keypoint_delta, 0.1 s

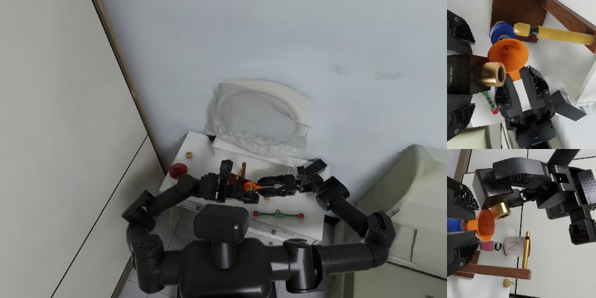R 147 1073 527, -99 17 0, 0 0 100, 16. L 107 1066 467, 70 71 10, 70 -65 -31, 46. Camera 1175, -1 82 57, 100 2 0

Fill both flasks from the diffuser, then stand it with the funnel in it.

R500500500500500516500499485 L500512484468524542531462518
